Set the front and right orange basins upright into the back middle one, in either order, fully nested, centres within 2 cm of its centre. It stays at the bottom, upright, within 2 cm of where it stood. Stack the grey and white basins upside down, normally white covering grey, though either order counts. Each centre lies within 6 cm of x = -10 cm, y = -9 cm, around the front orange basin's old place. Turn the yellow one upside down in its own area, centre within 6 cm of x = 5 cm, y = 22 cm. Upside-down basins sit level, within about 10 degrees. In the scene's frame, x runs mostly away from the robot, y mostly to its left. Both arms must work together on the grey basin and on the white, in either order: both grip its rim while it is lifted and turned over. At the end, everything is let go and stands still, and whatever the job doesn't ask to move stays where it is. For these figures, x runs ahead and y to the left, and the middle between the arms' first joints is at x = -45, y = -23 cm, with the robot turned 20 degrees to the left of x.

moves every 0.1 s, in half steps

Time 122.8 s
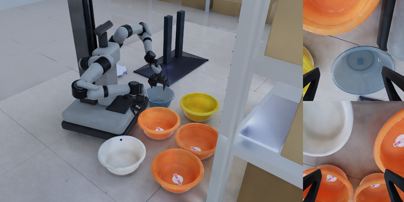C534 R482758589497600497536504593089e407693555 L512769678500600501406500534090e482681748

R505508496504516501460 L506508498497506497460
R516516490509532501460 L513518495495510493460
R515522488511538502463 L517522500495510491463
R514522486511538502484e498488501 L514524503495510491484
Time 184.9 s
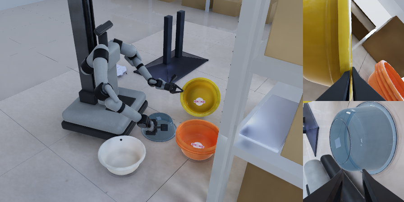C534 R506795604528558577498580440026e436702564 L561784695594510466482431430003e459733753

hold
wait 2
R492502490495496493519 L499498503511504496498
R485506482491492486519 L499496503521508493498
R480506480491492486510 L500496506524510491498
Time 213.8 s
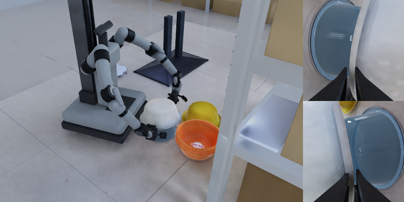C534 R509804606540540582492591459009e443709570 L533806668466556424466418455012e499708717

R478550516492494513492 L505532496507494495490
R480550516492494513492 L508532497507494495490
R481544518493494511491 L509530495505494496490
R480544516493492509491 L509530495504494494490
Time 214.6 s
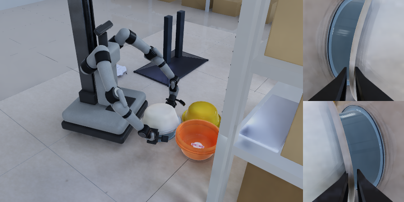C534 R511815606535552578487585448011e448714575 L531818670473560424469420448012e498715715

R478544516492494507490 L508526493504494492490
R478540516494494506490 L510522492504494492490
R478538514494494506490 L510520492504496492490
R478536516494494506490 L512518491504496492490
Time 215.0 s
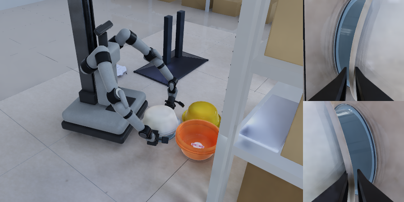C534 R511820606534557575486582444012e449717577 L531822670475561425469422446012e497717715

R480534516493492505490 L512516491502496493490
R478532516495492504490 L510516492502496493490
R476532517496492506490 L510514492502496493490
R476532517496494506490 L512512491504498492490
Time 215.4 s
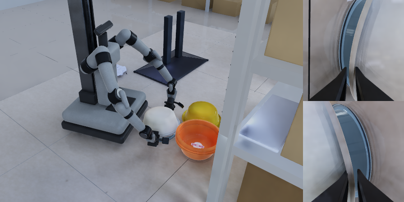C534 R511822606533559574487580442012e451718579 L530825670478562425469422445012e497719715

R478530514496494506490 L512510491502498493490
R476530515496494506490 L513510489502498493490
R477530513496494506490 L510510488502498495490
R475532513496494506490 L510510488502498495490
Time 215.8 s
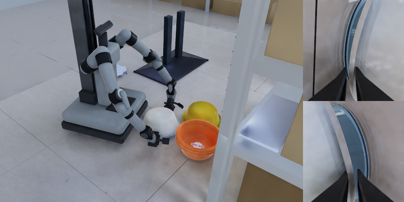C534 R512824607533560573487579441012e451719580 L530827671479563425469423444012e496720714

R475530513494494506490 L510508488502498493490
R475530513494494506490 L510508488500498494490
R474532511494494506490 L510508488500498494490
R474532511493494505490 L510508486500498494490
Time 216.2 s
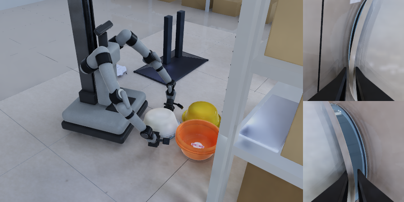C534 R512826607533562572487578439012e452720581 L530830672480563425469424443013e496722714

R474532509493494505490 L509506484
R473534508494492506490 L509506484
R474532509494492506490 L511504483
R474524511498494505490 L512500485
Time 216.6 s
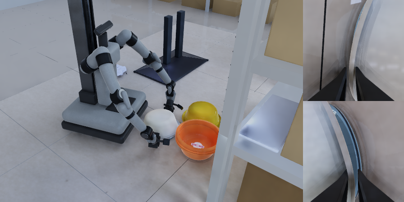C534 R512828607533564570487576436013e453721582 L530831671481564425469424443013e496723713

R473518514499494504490 L510500488
R473518514499494504490 L509498488
R473518514499494504490 L510498488
R473518514499494504490 L510498486
R479514512499494504490 L509498488
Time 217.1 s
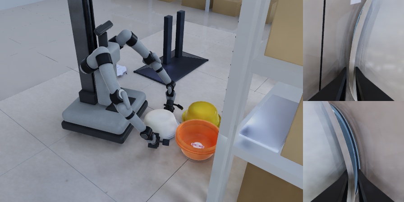C534 R511829606532564569487576436013e453721582 L530831671481564425468424443013e496723712

R483512511499496504490 L507498491
R488506513 L507498495
R491504510 L505498496
R493502509 L505498496
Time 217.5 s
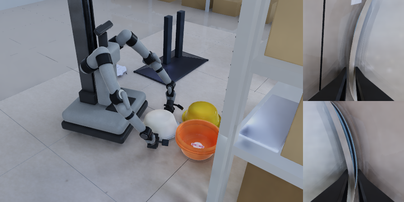C534 R510830606531565569487575435013e452722582 L531831670482564425467425443012e496723712

R496500508 L503498497
R498500507 L503498497
R499500504
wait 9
R503498501500500500515 L499500498500498500517
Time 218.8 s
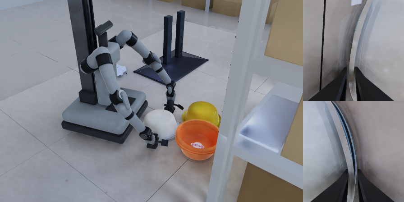C534 R509830607530566569486575435013e452722582 L532831670483564425467425443013e496723712

R503498501500500500515 L499500498500498500517
R505498502501500497513 L496500501500500500514
R511494500 L491502505
R513492500 L489504506
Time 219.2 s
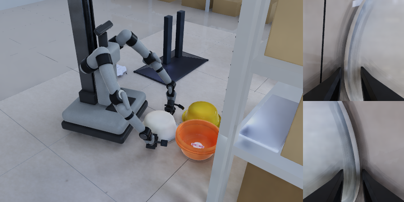C534 R508831607529566569485574435026e452722582 L533831669484565426467426442027e496722712

R511492500 L491504505
R510492498 L494502502
R505490490 L498498513
R499486479 L500494523
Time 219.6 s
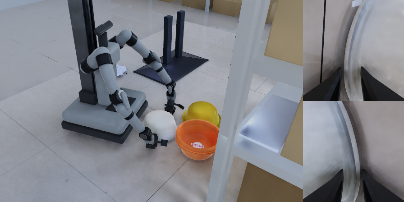C534 R508831607529565570486576436027e451721581 L533830670484564425467425443027e496721714

R494486470 L501492533
R489448470 L498452530
R491404474 L495412527
R495382462496504499500 L507390538506498498500
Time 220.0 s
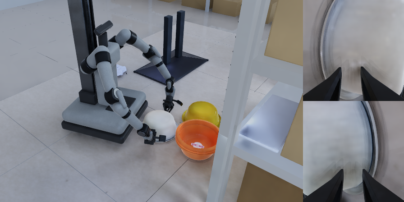C534 R505818608528563573488578438027e445713573 L529818671481561423468422446027e495713724

R491384446493504498500 L515390552507496495500
R479392448492504501500 L507396555508498497500
R478392457494504502500 L501398549506498500500
R490434467496504501500 L506440534506498498500
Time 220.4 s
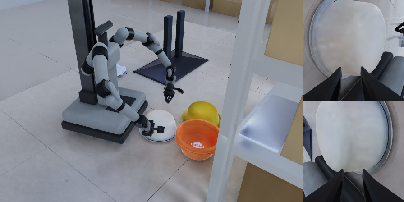C534 R501797603529563572488577437027e437697565 L531796678483562423467423445027e493696735

R501476472496504499500 L508482523505498496500
R499502485 L500508513
R498502488 L496512512
R498502488 L497510510
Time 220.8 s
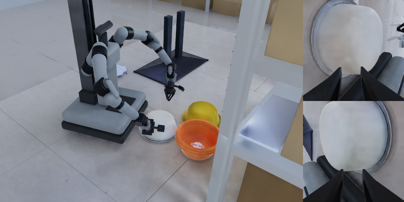C534 R502795602529564571489576436027e436695565 L531794679483562424467424445027e492694737

R498504488 L497510510
R499502492 L498506507
R499502492 L500504506
R499500492 L501502504
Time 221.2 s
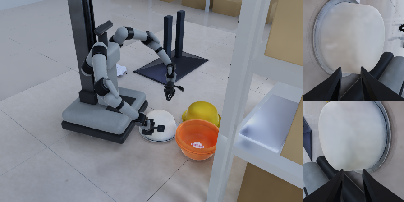C534 R502795601530564571488576436027e436695565 L531795679484563424467424444027e492694737

R500500494
hold
hold
hold
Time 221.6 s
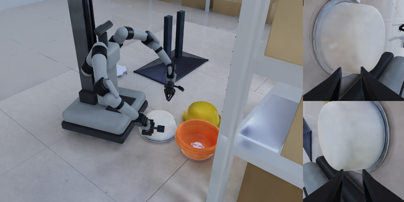C534 R501796601530564570487576436027e436695564 L531795680484563424467424444027e492694737

hold
hold
hold
hold
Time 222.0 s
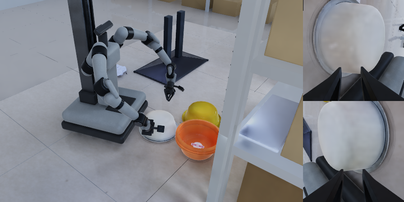C534 R501796601530564570487576436027e436695564 L531795680484563424467424444027e492694737

hold
hold
hold
hold
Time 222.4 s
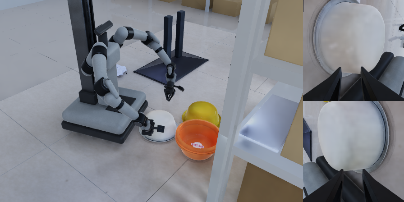C534 R501796601530564570487576436027e436695564 L531795680484563424467424444027e492694737

hold
hold
hold
hold
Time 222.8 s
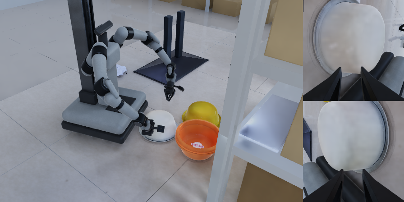C534 R501796601530564570487576436027e436695564 L531795680484563424467424444027e492694737

done
